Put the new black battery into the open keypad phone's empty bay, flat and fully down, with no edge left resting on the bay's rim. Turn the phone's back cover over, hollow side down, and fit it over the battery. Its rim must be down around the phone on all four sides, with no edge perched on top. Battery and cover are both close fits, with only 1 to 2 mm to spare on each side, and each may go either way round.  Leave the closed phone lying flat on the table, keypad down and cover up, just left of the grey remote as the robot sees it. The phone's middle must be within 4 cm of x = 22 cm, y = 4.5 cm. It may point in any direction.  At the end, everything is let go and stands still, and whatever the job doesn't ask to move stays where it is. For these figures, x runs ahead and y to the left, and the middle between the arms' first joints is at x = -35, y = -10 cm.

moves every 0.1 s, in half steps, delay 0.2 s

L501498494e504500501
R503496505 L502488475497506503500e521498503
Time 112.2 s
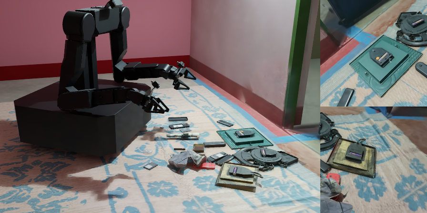C520 R508643631588535469479471407099e388637650 L547642740588535468457533416099e443637801

R503496505 L497484445493514506500e543494506
R501498504 L500472422493520506500e569488512
L495468409494526510500e590480514
L483474401497530515500e598474516
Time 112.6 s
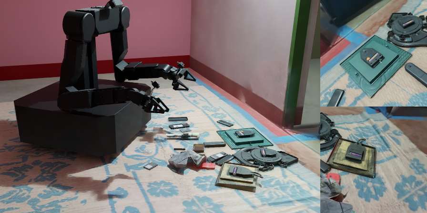C520 R508643631588535469479471407099e388637650 L546643733585538463451528417099e447636802

L469486405502532518500e605464516
L454496412508536523500e609456517
L442510429517536527500e607448518
L437520451521534528500e603440519
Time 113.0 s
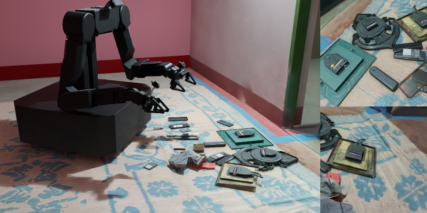C520 R508643631588535469479471407099e388637650 L540642715569550447433517428099e465631804

L434532475525530529500e597436518
L435544503534526529500e589432518
L436548525536522529500e576432517
L444544540535518527500e565436515
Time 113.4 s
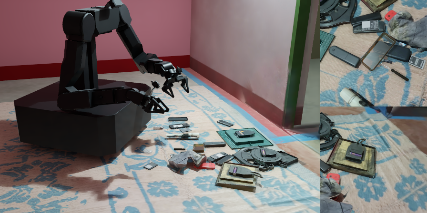C520 R508643631588535469479471407099e388637650 L527650707543572445417508445099e484621807

L452538550533514525500e553442514
L465528552529510520500e542450513
L475516543524506513500e531462509
L486504526512504507500e518474506
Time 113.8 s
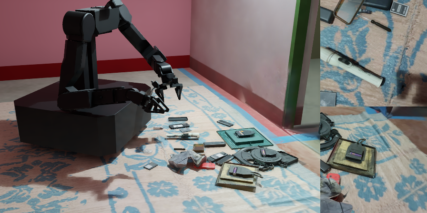C520 R508643631588535469479471407099e388637650 L515661715520590462411501455099e495610810

L494494508e509486504
L500490500
L502488500
L501488498
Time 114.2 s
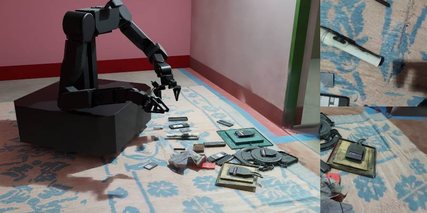C520 R508643631588535469479471407099e388637650 L513664720515594470410500456099e498606811

L501490498
L501490498
L502492500
L500496500
hold
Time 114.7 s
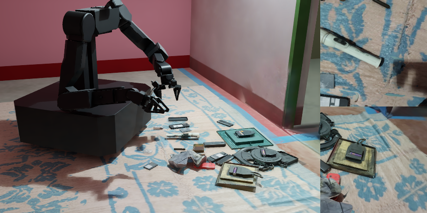C520 R508643631588535469479471407099e388637650 L513663720515594469410500457099e499606811

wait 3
L502502500500498502500e500500500
L509512502497488507500e500500500
L520528506495474514500e500502498
L534546514494462518500e499504496
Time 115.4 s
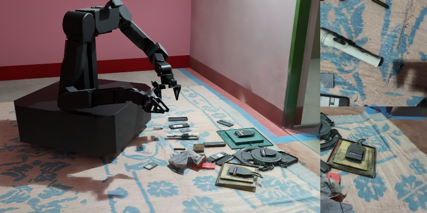C520 R508643631588535469479471407099e388637650 L512663720514594468410498456099e499605811

L550564527497448521500e499506494
L557576540502438524500e498508492
L560584554504432524500e498510490
L560590564507426521500e497512488
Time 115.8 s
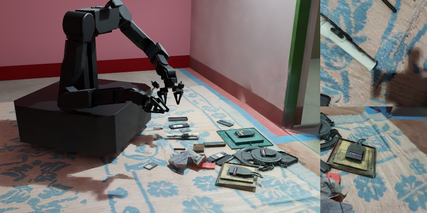C520 R508643631588535469479471407099e388637650 L517670723509594466428482432099e499605811

L552594578513426521500e497514486
L535594588519428520500e495514487
L525588597523430517500e495514487
L511580596525436517500e495514489
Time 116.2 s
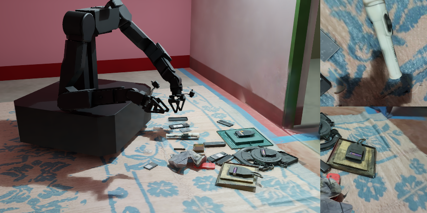C520 R508643631588535469479471407099e388637650 L527685736509597475475478406099e499606811

L501568590525446517500e495514489
L489556577522456515500e495512489
L485544557517466512500e494512491
L486532534510480508500e494512491
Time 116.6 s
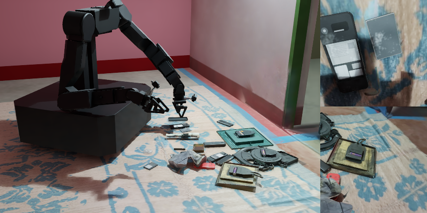C520 R508643631588535469479471407099e388637650 L530697753506600492514491401099e499607810

L488520511503492505500e494510493
L488516501
L489514498
L489514498
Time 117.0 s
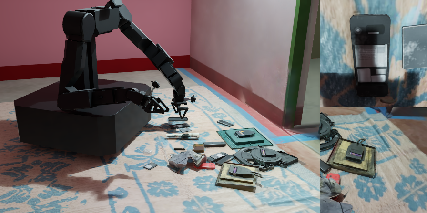C520 R508643631588535469479471407099e388637650 L530701761502600500529499404099e499607809

L489514498
L489514498
L487512499
L492508502
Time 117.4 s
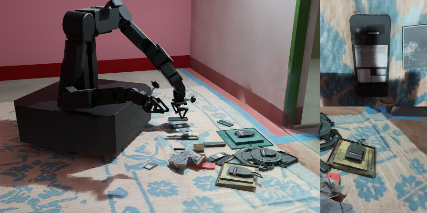C520 R508643631588535469479471407099e388637650 L529701761501600500529500404099e499607809

hold
hold
hold
hold
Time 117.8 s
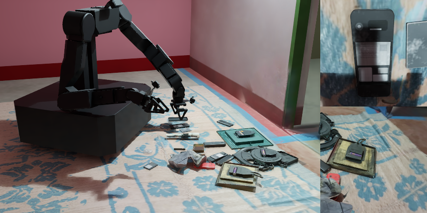C520 R508643631588535469479471407099e388637650 L528703761500600501529500404099e498608808

L498524499502500500472
L496546499502498500472
L488552501502498501483
L487546507
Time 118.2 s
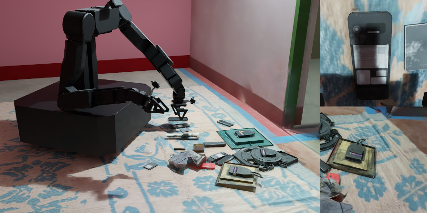C520 R508643631588535469479471407099e388637650 L529705760501600500529500404079e498609807

L499536513
L501530512
L496526507
L495520505
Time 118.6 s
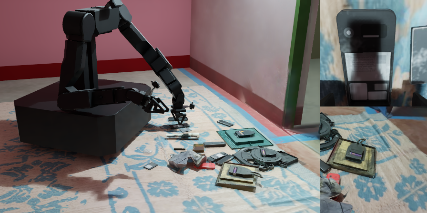C520 R508643631588535469479471407099e388637650 L528712760501600500530500405069e497613803

L495518505
L495518505
L495518505
L493520506
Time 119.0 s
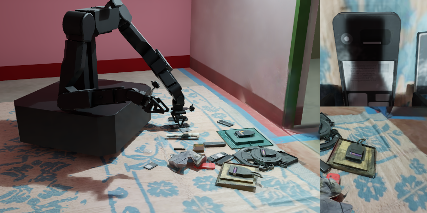C520 R508643631588535469479471407099e388637650 L528716760501600500530500405069e497614801

L493514506
L493508506
L497504505
L497504503
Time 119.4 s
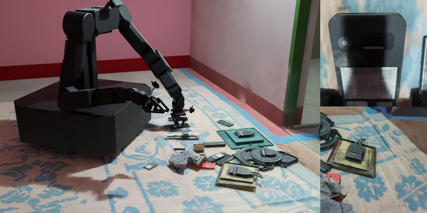C520 R508643631588535469479471407099e388637650 L528718760501600500531500405069e497615799

L497504503
hold
hold
L498500500500500500470
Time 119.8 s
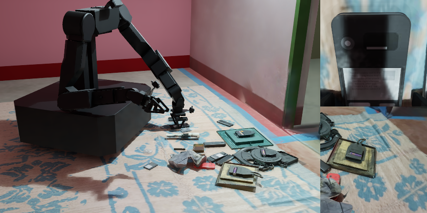C520 R508643631588535469479471407099e388637650 L528718761501600501530501405069e497615799

L498500500500500500470
L498500500500500500481
L500500500498500500493
L500500500498500500493
